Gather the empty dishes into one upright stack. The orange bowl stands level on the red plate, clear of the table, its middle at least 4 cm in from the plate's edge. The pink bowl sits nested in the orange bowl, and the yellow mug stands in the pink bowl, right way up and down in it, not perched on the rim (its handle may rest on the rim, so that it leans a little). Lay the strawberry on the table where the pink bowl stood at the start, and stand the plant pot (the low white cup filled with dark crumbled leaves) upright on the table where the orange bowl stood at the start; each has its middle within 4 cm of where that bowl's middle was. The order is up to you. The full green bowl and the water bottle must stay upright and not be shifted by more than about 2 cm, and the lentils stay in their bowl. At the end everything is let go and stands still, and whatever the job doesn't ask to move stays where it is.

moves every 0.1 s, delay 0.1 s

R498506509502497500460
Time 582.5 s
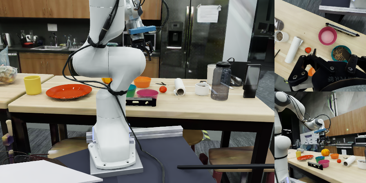C519 R508568557522595476406513468089e478463461

R497513517504495500460
R494521529506490500460
R492527536508487500463
R492530539509485500472
R493530540509483500481
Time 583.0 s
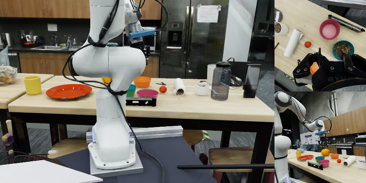C519 R506574565522596485409515462055e478463465

R494530540510482500490
R494527538510483500500
R494527537510483500500
R494525535509484500500
R495523532508486500500
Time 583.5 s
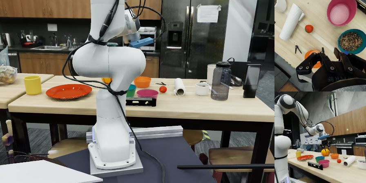C519 R503584579522598502417520448040e478465474

R496520528506488500500
R498513520504491500500
R499510517503492500500
R500508516503493500500
R500507516503494500500
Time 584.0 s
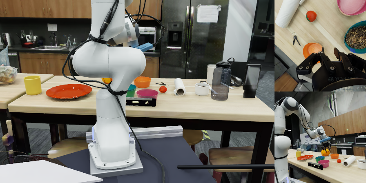C519 R501591587521597511423523440040e477467480

R500507515503495501500
R501506515502496501500
R501505514502496501500
R501505515502496501500
R501505514502497501500
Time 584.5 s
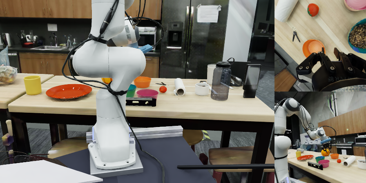C519 R500594591519597514427524437040e477468483

R502504512502497501500
R502503509
R502501507
R503500506
R503499506
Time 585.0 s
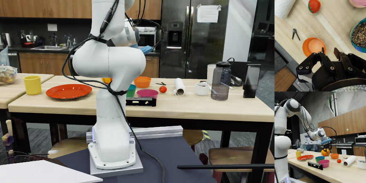C519 R500595592519597516427525436040e477468485

R503499505
R503499505
R502500503
R501501502
hold
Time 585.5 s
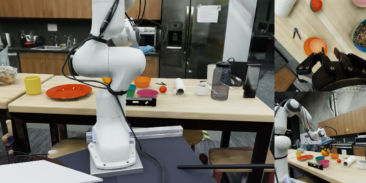C519 R500595593518597517428525435040e477469486

hold
hold
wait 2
R495511508
R491522517
R490524518
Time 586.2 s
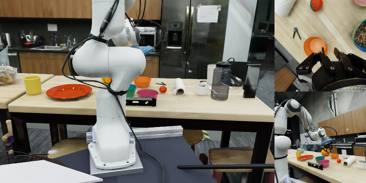C519 R500596595518597517428525435040e477470488

R492529516
R495531513
R498527509
R499522507
R499513505
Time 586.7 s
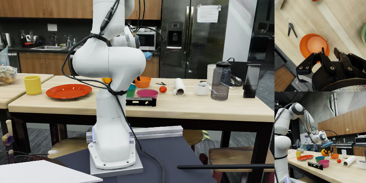C519 R499606599518597517429524434040e477474496

R499506504
R499502502
R499500501
hold
hold
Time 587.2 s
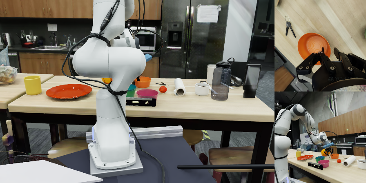C519 R500608599518597517429525434040e476475498

R499500500500503500461
R499500500500502500461
R499499500500501500463
R499499500500500500472
R499499500500500499481
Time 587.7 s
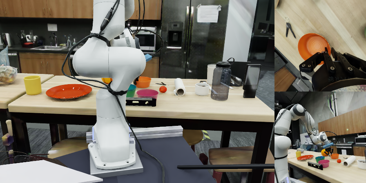C519 R500608600518597517427525436010e476475498

R499499500500500499490
R499489500500500499495
R499478499500499499495
R493455496499499499495
R486435490
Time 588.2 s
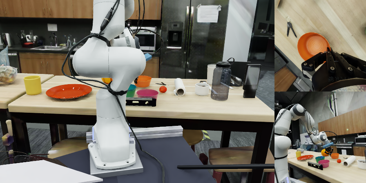C519 R499606601518597518427525436005e476474497

R474422483
R465417477
R473439478
R473449476
R474456474
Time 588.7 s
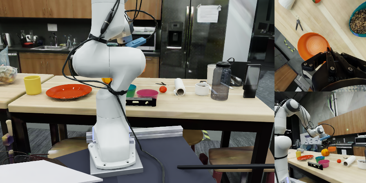C519 R490582600518597518428525436005e475468483

R480470477
R488481480
R496491484
R501497486
R502499487
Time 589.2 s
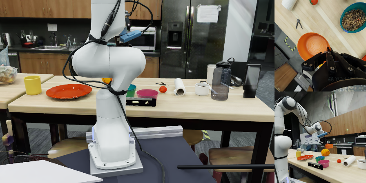C519 R484573597518597518428525436005e475465475

R502498488
R501497490
R501496493
R500497496
R499499498
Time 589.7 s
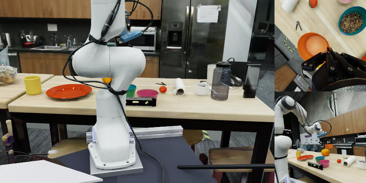C519 R484573594519597516428525435005e475465474

hold
hold
hold
R500501502
R501500502
R501500502
R501500502
R501500502
R501500502
R501500502
R501500502
R501500502
R501500502
R500500502
R500500502
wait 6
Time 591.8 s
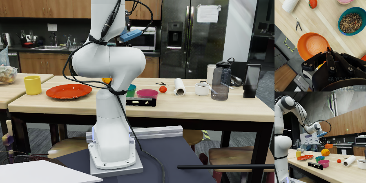C519 R484573594519597516428525435005e475465473

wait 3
R490500499e499500499
R463501496e495500499
R425501490500500501496e491499497
R386501478499500501496e486499495
R360500463e482499493
R397499468e488499493
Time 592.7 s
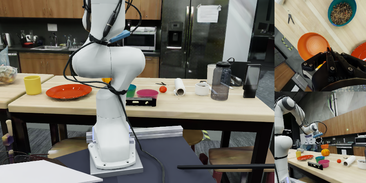C519 R455574590517597516428523435005e471465473

R399497457e488499491
R403495448e490499489
R400495437e490498487
R408494435501502498496e491498487
R437494448e495498488
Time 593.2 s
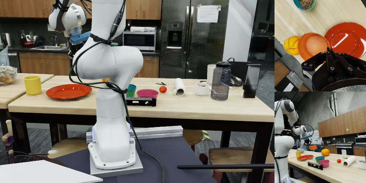C519 R417574574517597516428523434005e466465471

R471494470e500498491
R495495488
R507495498
R509495500
R507495498
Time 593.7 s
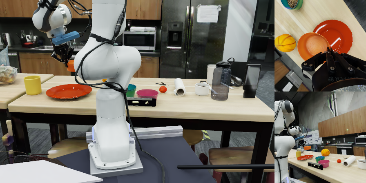C519 R404573565518597516428524435005e464465470

R504496496
R502497496
R501499496
R501501497
R501502497
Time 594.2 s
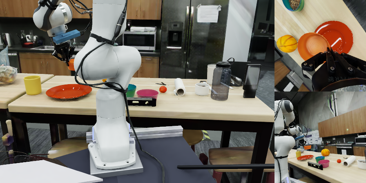C519 R405572565519597516428525436005e465464469

R501502498
hold
hold
hold
hold
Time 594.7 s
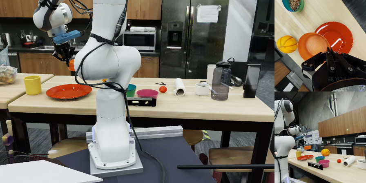C519 R406572564519597516428525436005e464464469

hold
R491513498
R484526495
R477537494
R473545495
R471550496
R472550498
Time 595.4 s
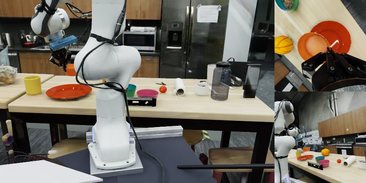C519 R400582560519597516428525436005e461466472

R475551500
R479552501
R482549502
R487544503
R490540504
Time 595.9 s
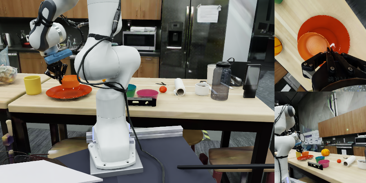C519 R395597558520597516428525436005e454469479

R492532505
R494526505
R495517506
R495511506
R496508507
